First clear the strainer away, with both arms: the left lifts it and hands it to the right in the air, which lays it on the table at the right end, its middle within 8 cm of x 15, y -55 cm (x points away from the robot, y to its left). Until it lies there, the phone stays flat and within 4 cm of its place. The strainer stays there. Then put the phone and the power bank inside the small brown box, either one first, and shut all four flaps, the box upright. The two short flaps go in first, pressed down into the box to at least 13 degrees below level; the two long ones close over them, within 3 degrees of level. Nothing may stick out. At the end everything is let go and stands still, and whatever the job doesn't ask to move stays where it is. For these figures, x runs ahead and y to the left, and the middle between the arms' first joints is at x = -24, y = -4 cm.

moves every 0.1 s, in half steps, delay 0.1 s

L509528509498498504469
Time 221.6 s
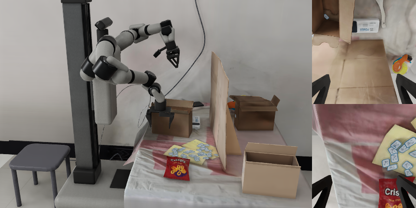C520 R505673644499600500599501488089e447584596 L530615730532595496511501599089e466581800

R506498497 L519556522499496510469
R506498497 L521568524498494514480
R504498498 L519572524498494514500e504512498
R504498498 L517572522499494512500e502504498
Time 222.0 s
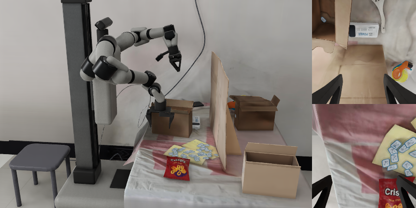C520 R505673644499600500599501488089e447584596 L533624733526597495509503600055e467586801

R504498498 L515564525501494508500
L515558523501494506500
L508574519499494510500
L506576519499494510500e504522498
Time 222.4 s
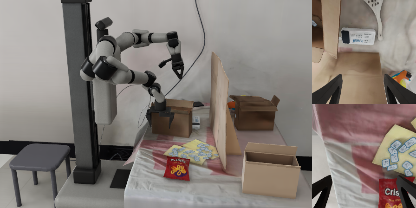C520 R505673644499600500599501488089e447584596 L536636737521598497504502600056e468588800

L500576518499494510500e502516498
L500572520501492508500
L504566520501492506500
L496576519501492508500
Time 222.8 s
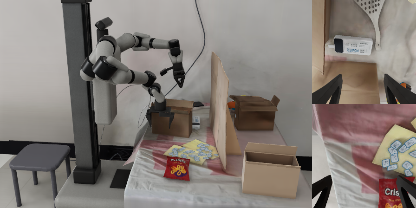C520 R505673644499600500599501488089e447584596 L537650740516599497500503600056e468593800

L494580519501492508500
L492578517501492508500
L490578515501490506500
L490576515503490506500
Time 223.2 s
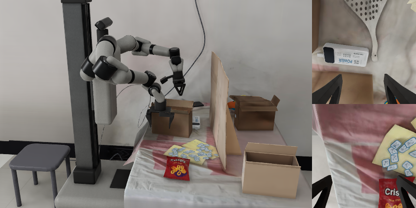C520 R505673644499600500599501488089e447584596 L537663743513599499495502600056e468600800

L488572515503492506500
L491548509500496504500
L493540509500496504500
L493540511
